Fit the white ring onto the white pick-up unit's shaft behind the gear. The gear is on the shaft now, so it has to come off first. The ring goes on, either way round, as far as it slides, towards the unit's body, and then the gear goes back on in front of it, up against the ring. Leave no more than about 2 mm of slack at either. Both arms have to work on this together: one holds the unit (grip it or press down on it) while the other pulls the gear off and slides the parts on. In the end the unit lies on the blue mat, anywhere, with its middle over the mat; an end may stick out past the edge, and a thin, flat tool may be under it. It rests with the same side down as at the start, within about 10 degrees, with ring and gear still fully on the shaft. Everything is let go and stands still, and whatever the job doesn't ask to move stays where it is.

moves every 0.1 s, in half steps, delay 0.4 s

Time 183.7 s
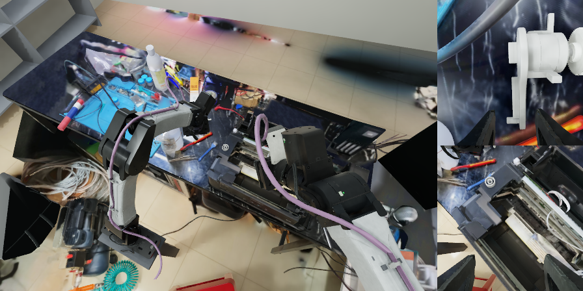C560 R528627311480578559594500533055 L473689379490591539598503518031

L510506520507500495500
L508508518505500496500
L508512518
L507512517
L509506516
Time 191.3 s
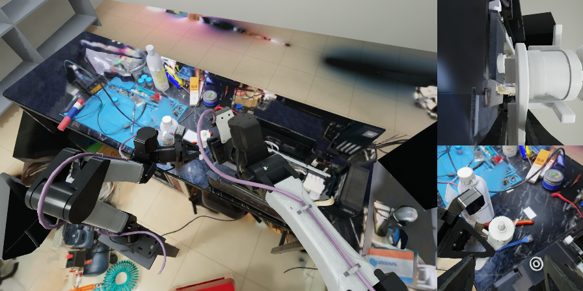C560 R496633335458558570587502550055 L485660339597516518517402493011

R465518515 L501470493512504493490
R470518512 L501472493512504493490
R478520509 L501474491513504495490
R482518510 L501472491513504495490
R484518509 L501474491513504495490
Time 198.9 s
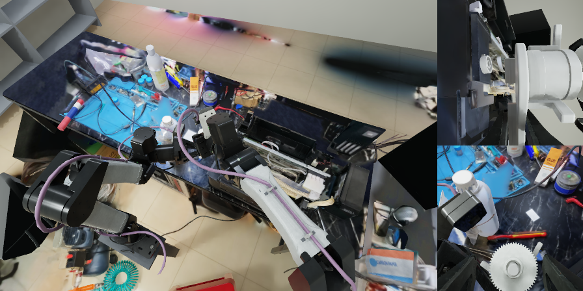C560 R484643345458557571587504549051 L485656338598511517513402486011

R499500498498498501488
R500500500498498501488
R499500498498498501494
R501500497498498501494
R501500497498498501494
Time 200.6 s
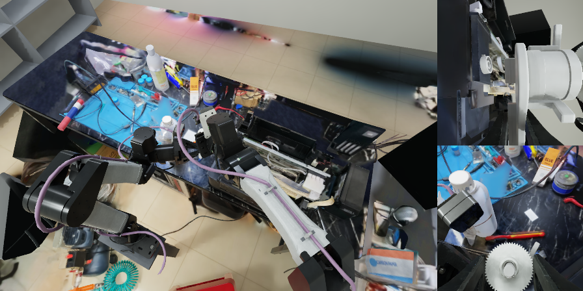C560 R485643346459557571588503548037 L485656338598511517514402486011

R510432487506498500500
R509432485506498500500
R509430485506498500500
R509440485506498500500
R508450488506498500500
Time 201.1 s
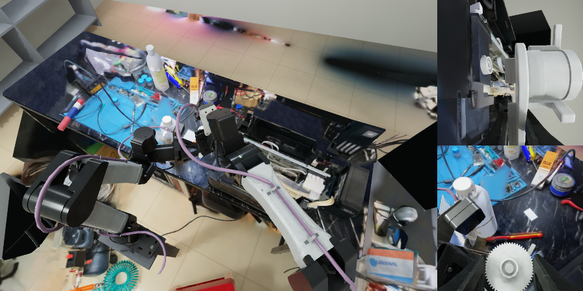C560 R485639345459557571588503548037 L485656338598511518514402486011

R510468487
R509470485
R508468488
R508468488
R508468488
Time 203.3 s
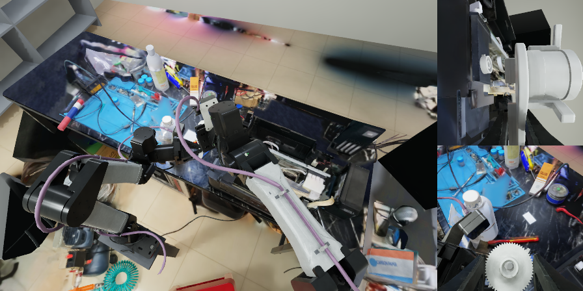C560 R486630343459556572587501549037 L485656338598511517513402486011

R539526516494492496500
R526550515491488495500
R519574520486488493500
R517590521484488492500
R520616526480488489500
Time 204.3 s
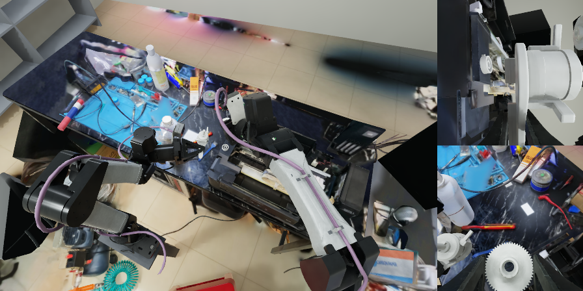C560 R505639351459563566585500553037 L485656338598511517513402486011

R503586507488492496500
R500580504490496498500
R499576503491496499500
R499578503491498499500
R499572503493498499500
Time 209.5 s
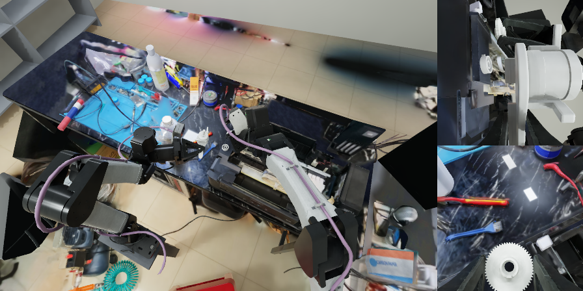C560 R509662355459570558581499558037 L485656338598511517513402486011

R500542500491500499500
R500538500491500499500
R500532500494500500500
R500520500
R500512500
R500512500
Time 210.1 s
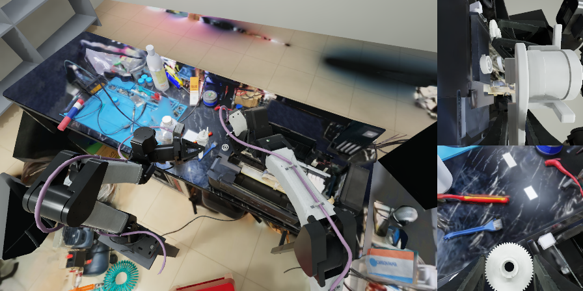C560 R509664355459571557581499558037 L485656338598511517513402486011

R500512500
R500512500
R500512500
R500512500
R500512500
R500512500
R502508499
R502504499
hold
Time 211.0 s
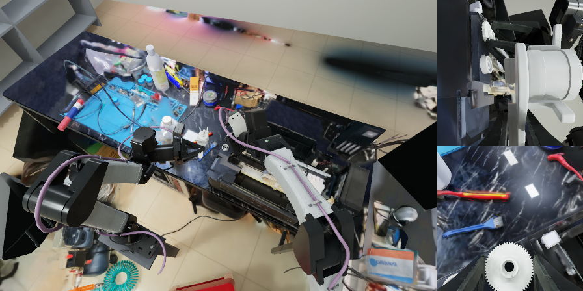C560 R509666355459572556581500559037 L485656338598511517513402486011

hold
R500502500498500501514
R500502500500500500510
R500502500500500500506
hold
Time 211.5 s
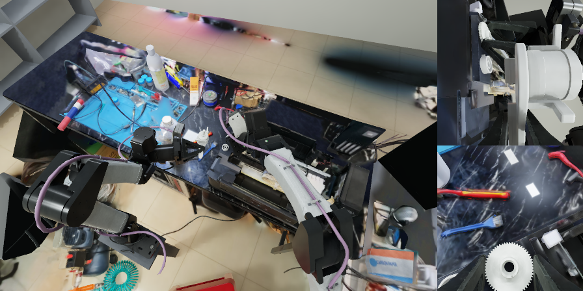C560 R509667355459572556581501559037 L485656338598511517513402486011

hold
hold
hold
hold
hold
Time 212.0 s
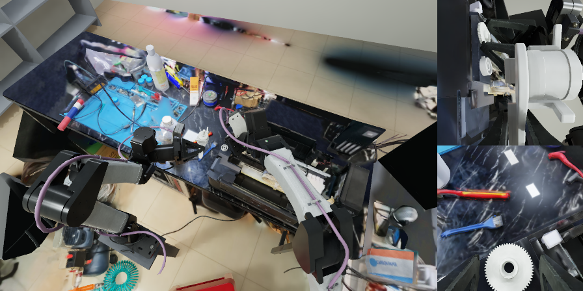C560 R509668355459572556581501559047 L485656338598511517513402486011

R505482491
R511464485
R515448479
R518426475
R513420458
R505416444
R494430429
R486440430506500500500
R481450443507500501500
R473452457510500502500
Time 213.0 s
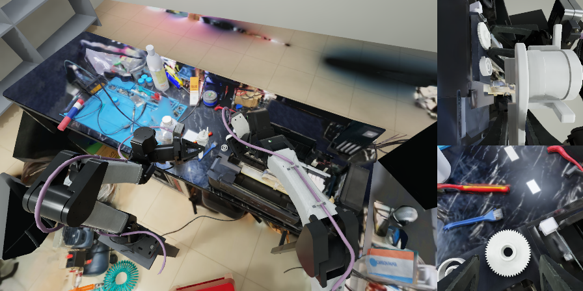C560 R511666351460574554581502558047 L485656338598511517513402486011

R478454468512502502500
R484456472512502502500
R488452481513502501500
R487452495513502501500
R487456505513504501500
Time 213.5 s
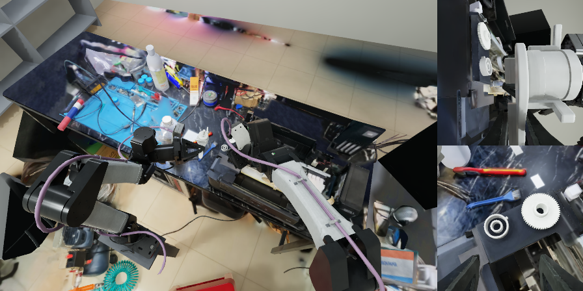C560 R510664339459576551581503559047 L485656338598511517513402486011

R488460507512504502500
R488464507512502502500
R487470510510502502500
R485476511509502501500
R486478508507502501500
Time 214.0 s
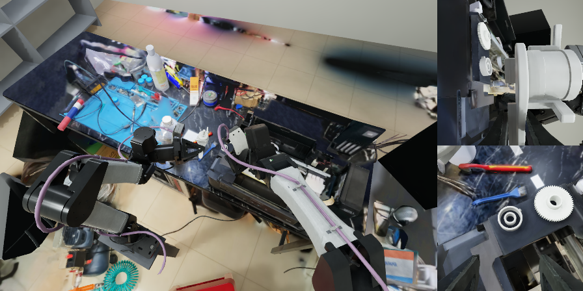C560 R509664336460575552581503559047 L485656338598511517513402486011

R488480507506500500500
R490480506
R492480506
R492480506
R492480506
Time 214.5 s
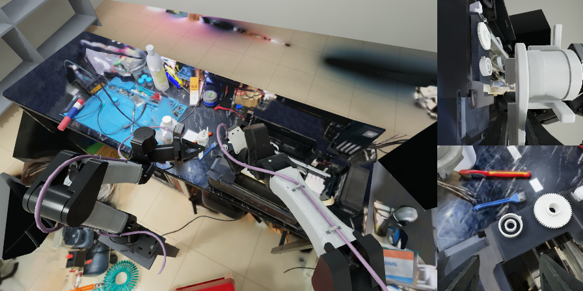C560 R508663337459574554581502559047 L485656338598511517513402486011

R492480506
R492480506
R492482506
R493484505
R497492503
R501494502
R501494502
R501496502
R501496502
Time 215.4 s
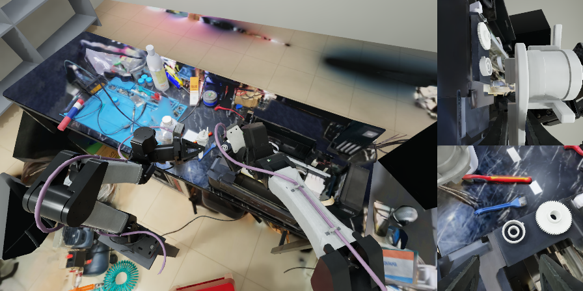C560 R507661338459573555581501559047 L485656338598511517513402486011

R501496502
R501496502
R501496502
R500496500
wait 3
R493504509500500500494
R489510520500500500494
R485518526500500500488
R485528521497500499491
R487528516496502500495
R491518510
R494512507
R496514506
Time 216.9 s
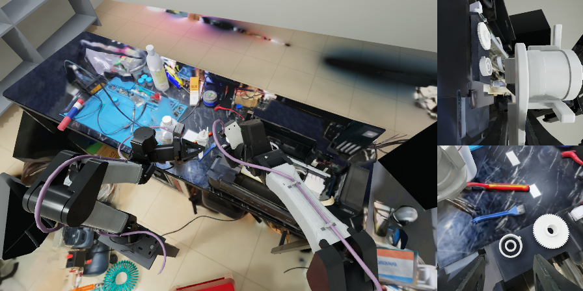C560 R505661341459571557581500559036 L485656338598511517513402486011

R496516506
R494520507
R494522507
R494516507
R495510504
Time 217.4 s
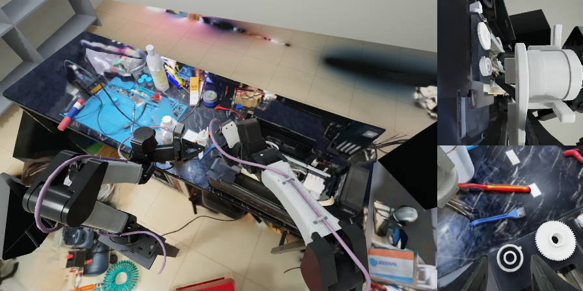C560 R503664344459572556581500559034 L485656338598511517513402486011

R497506503
R497502503
R497502503
R497502503
R497502503
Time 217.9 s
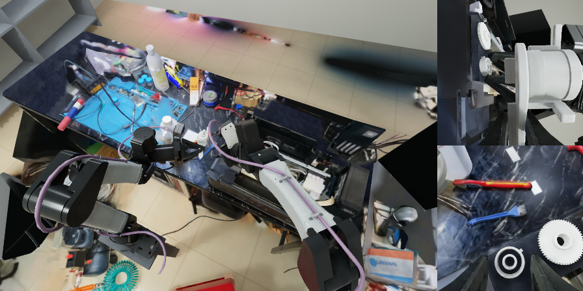C560 R503667344459573555581501558034 L485656338598511517513402486011

R497502503
R497502503
R497502503
R497502503
R497504503
R497504503
R496504502
R498504501
R498504501
R499504503
hold
R498504501500500500494
R499504503500500500494
R499504503500500500488
R499504503500500500488
R500504500500500500488
R500506500500500500488
R500504500500500500494
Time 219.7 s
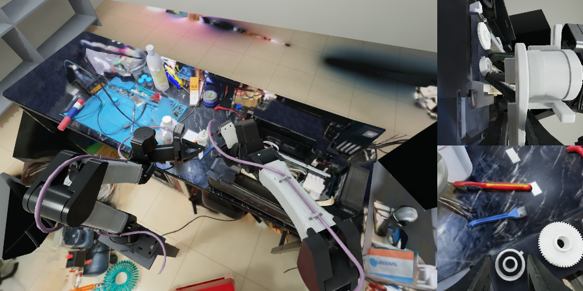C560 R503666344459572556581501558026 L485656338598511517513402486011

R500504500500500500494
R500506500500500500494
R500506500500500500504
R500506500
R499506498
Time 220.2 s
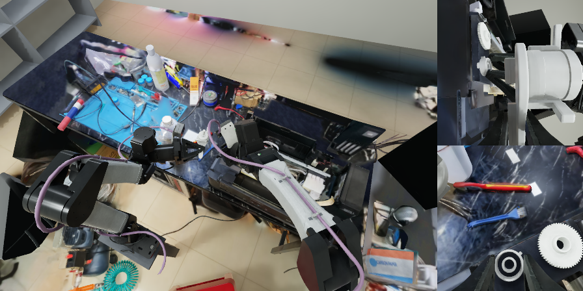C560 R503666345459572556581501558022 L485656338598511517513402486011

R499506498
R499506498
R501506497
R501508497
R501508497
R501508497
R501508497
R501508497
R501508497
R501508497497500499514
R501508497497500499508
R501508497
R501506497
R501506497
R501506497
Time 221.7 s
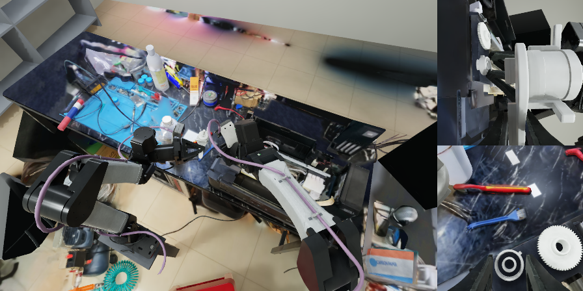C560 R502666345459572556581500558029 L485656338598511517513402486011

R501504497
R499504498
R497506499
R497506499
hold
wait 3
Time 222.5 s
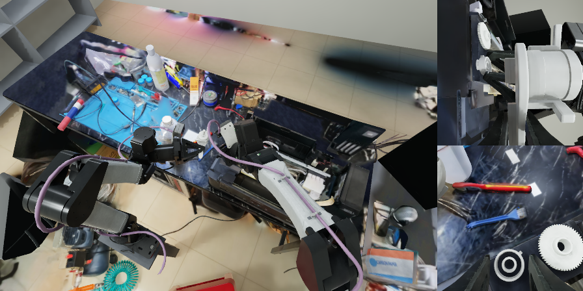C560 R502667345459572556581501558031 L485656338598511517513402486011

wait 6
R500498500500500500494
R501496502500500500494
R500498500500500500488
R500498500500500500488
R500500500500500500488
R500500500500500500494
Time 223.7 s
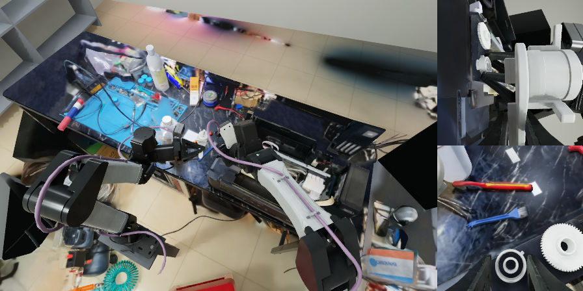C560 R502668345459572556581501558027 L485656338598511517513402486011

R500500500500500500494
R500500500500500500494
R500500500500500500504
hold
hold
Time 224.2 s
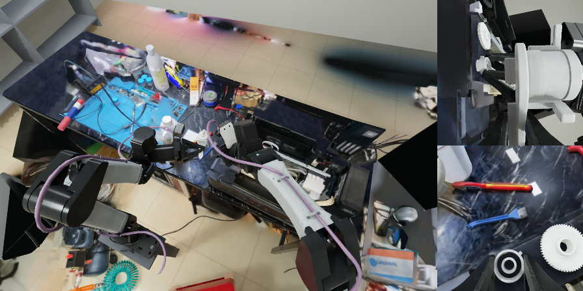C560 R502667345459572556581501558023 L485656338598511517513402486011

R500476500513504510500
R501454502525506518500
R502420490537510526500
R503388481543510530500
R502354478551512535500
R499324481559512538500
R497352493549510529500
R494362492546510528500
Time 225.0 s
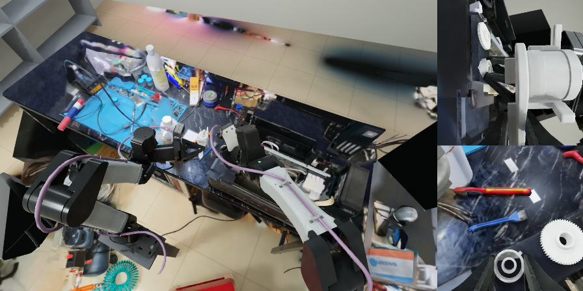C560 R503667343457567561583502556023 L485656338598511517513402486011

R492378486545510529500
R489408479533508521500
R482418484526506515500
R478428494520504511500
R481442495516504508500
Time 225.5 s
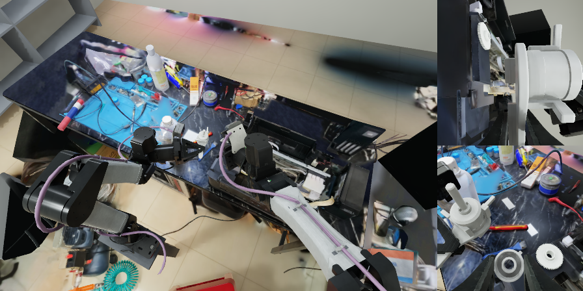C560 R502647339453543577586503551023 L485656338598511517513402486011

R483446496514504507500
R491446499514504507500
R493446503514504507500
R493450503513504505500
R488452503513502505500
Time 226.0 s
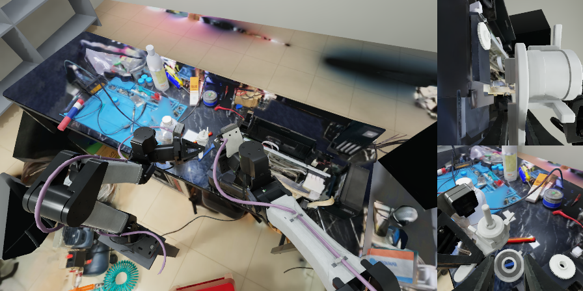C560 R497642336452535580586504550023 L485656338598511517513402486011

R485456500511502506500
R487460501510502504500
R494466502509502505500
R500470504508502503500
R504474505508504503500
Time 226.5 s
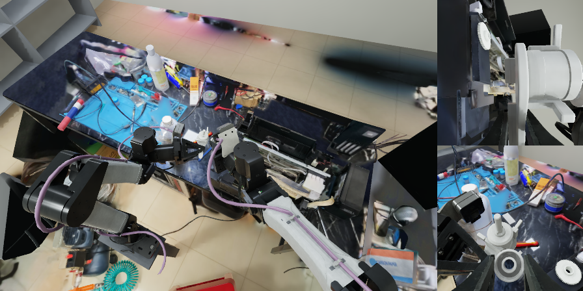C560 R494640336452533581587504550023 L485656338598511517513402486011

R504474505508502503500
R504476505508502503500
R503476503508502503500
R503476503508502503500
R503476503508502503500
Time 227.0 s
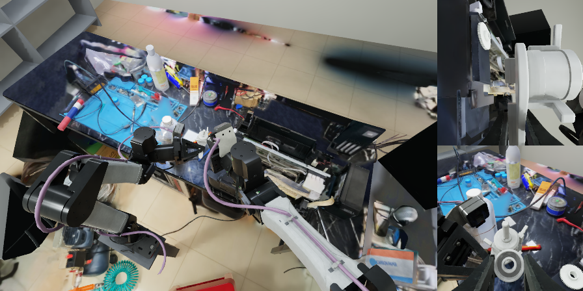C560 R492638336452532582587504550023 L485656338598511517513402486011

R503476503508502503500
R503476503508502503500
R502476504506502504500
R501478502506500504500
R501482502
R501482502
R500484500
R502484499
R502486499
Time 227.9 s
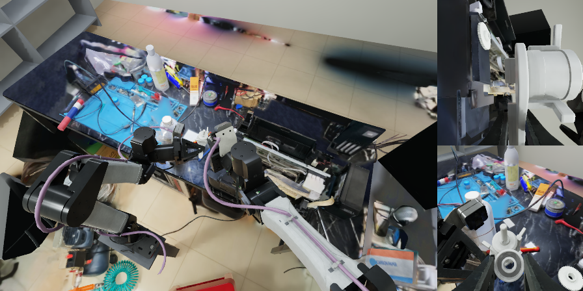C560 R493638336452531582587504549023 L485656338598511517513402486011

R502486499
R502486499
R502486499
R502486499
R502486499
R502488499
R502488499
R502488499
R502488499
R502490499
R502490499
R502490499
R502490499
R502490499
R502490499
R499492498
R499494498
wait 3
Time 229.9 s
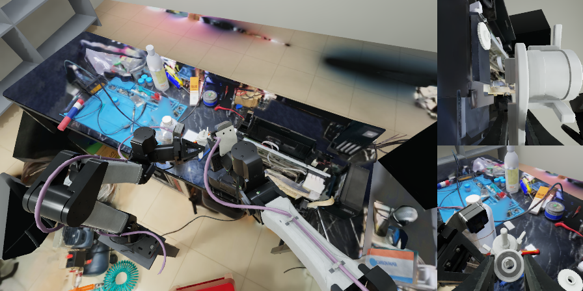C560 R492636336452529583587504549023 L485656338598511517513402486011

R491496510
R482494520
R476494530
R474516532494502496500
R478552524486502493500
R480576515483500490500
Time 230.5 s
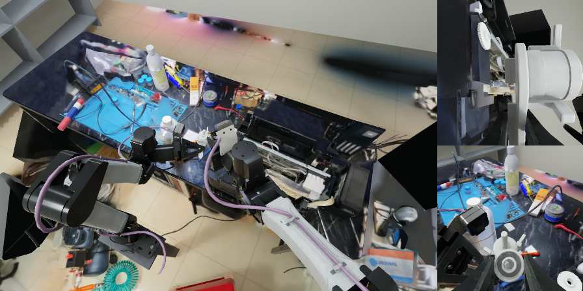C560 R492633337452527583587504549023 L485656338598511517513402486011

R485580511483500490500
R487574510485502491500
R487570510486502493500
R486566508488502492500
R487566510488500492500
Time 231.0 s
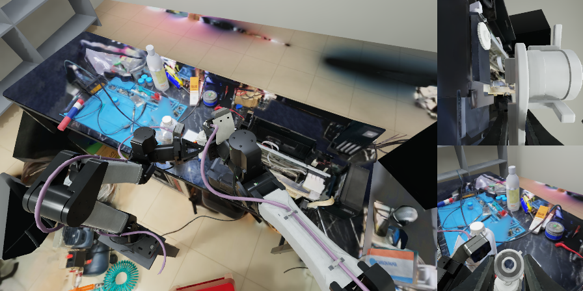C560 R489626341451521584587504550023 L485656338598511517513402486011

R487564510489502494500
R487564510491502493500
R489562509491502493500
R489560509491500495500
R489556509493500494500
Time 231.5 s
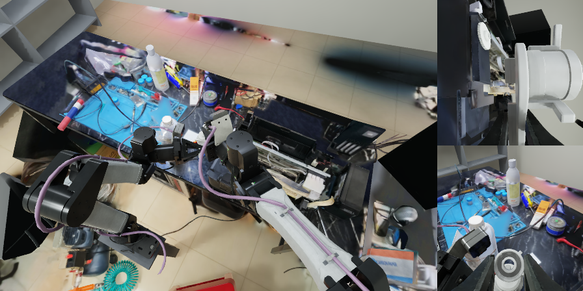C560 R489630341451524584587504549023 L485656338598511517513402486011

R490554508493500494500
R490552506493502494500
R490550506493500494500
R492552506491500495500
R492552506491500495500
